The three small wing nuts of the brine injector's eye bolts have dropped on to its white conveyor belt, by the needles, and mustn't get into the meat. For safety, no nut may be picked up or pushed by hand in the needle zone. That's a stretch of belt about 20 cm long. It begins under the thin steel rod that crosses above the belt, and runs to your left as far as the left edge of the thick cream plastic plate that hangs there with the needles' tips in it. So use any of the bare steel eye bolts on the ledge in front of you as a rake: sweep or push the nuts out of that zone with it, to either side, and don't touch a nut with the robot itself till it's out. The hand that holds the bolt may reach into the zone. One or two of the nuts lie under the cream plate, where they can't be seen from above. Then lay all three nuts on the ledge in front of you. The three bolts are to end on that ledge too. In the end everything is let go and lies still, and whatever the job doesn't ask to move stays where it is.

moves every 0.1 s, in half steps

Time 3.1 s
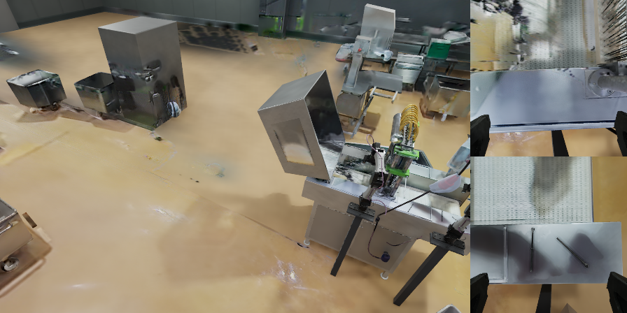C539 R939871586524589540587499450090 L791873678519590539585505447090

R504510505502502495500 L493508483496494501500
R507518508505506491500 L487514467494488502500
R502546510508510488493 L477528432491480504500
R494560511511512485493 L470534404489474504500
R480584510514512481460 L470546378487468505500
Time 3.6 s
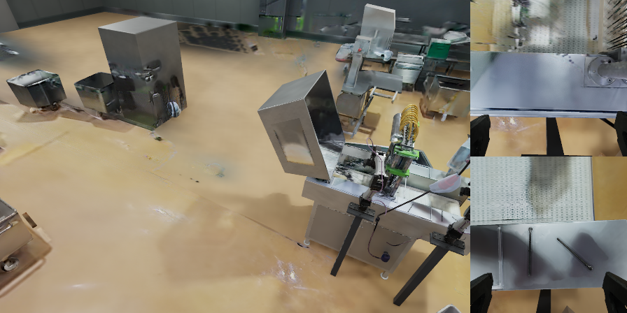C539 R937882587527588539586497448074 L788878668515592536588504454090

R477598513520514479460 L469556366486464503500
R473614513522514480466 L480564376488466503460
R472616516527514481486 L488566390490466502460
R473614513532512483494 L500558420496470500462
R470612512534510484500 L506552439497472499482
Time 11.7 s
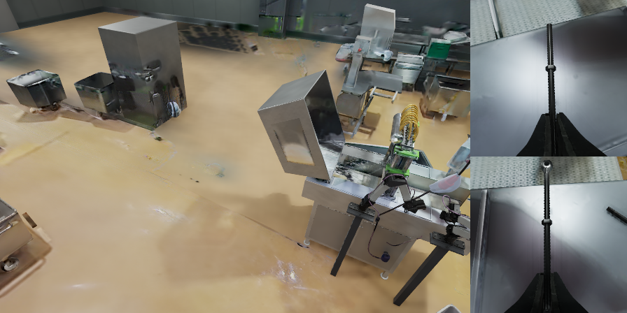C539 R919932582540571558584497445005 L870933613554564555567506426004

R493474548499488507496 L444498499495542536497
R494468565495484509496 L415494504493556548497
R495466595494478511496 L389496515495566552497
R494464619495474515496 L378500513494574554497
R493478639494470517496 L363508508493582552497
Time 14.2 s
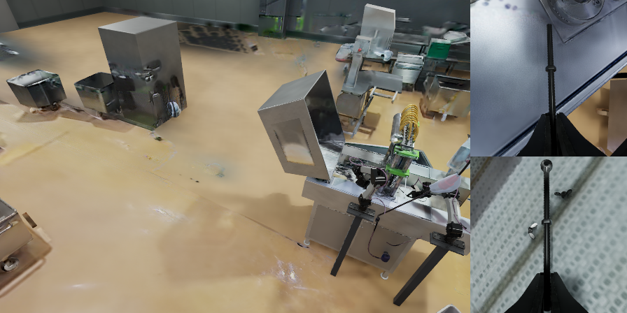C539 R906969675465574557593532517005 L789925655549587497543473414004

R474530478492494507496 L547492628463478478497
R478532477490494508496 L566508626461490479497
R484524481491496506496 L580520623460498482497
R490516485494498502496 L594542604460508486497
R496506491 L599560585457516489497
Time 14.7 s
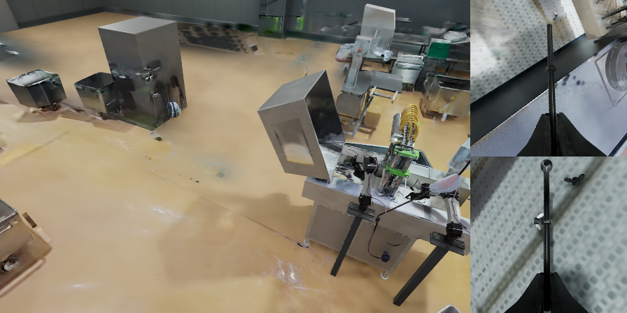C539 R903972673461574554592535519005 L799929688552585487544461419004

R500502494 L606586550456522492497
R500500494 L609604525456528492497
L604608486458530487497
L596604465460534482497
R501494504 L586598435463536472497
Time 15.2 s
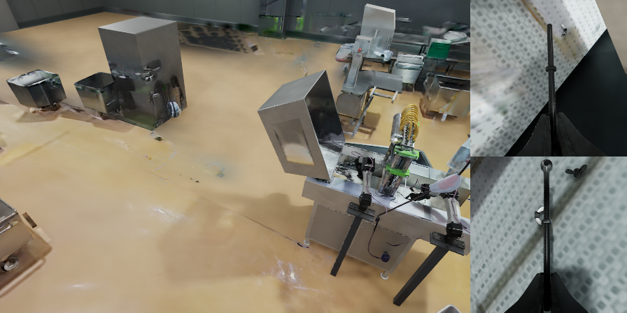C539 R903974672460575553592536518005 L819952701546582465526450417004

R502494506 L582594419463538463497
R502494506 L569584399463536457497
R501494504 L559572390462534453497
R502494506 L539548398465524460497
R501494504 L526530416468516468497
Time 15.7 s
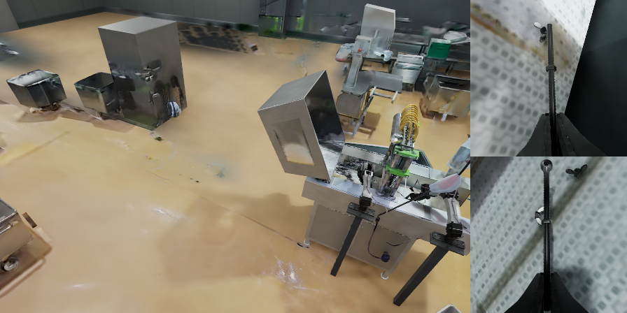C539 R902974672460575553592536518005 L831972686547567443491439421004

R503494503 L516504439472506479497
R504494505 L511490459477500486497
R503494503 L507484465477496490497
R503494503 L507486465475494493497
R503494503 L505486465474492493497
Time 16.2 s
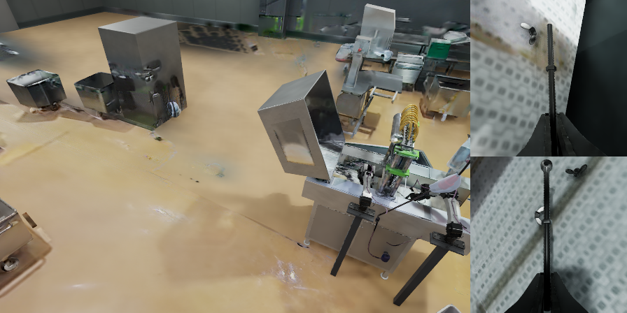C539 R903974672460575553592536518005 L832973684549564441484440422004

R501494504 L505486465474492495497
R501494504 L504488468475492497497
R501494504 L501494471480494499497
R501494504 L500496478485496500497
R501494504 L498498486490498502497
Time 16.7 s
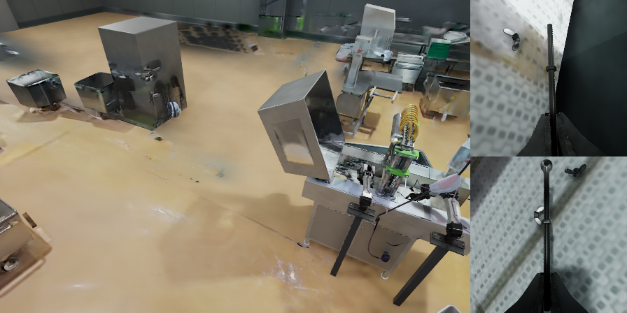C539 R903974672461575553592535518005 L833971681552557437485433427004

R501494504 L499500492
R501494504
R501494504
R501494504
R501494502
R497504508499498503496 L504514499499500503497
R493516509498494505496 L507528495495500504497
R490530519498492505496 L512546493493500505497
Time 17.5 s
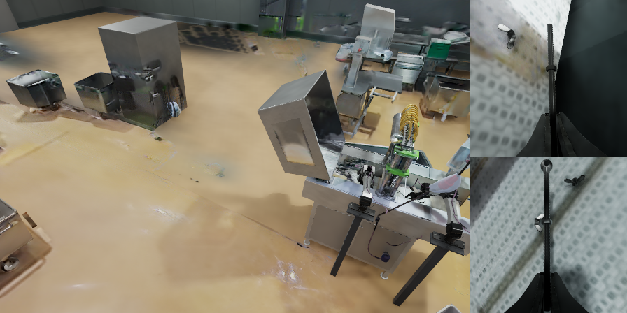C539 R903971675461574555592534519005 L833974679551555435486430430004

R485554517495490509496 L514554492495500504497
R481586501489490509496 L512546493
R476610484482492509496 L512536497
R475610471482494509496 L508524510
R474594474486494508496 L504522511508502503497
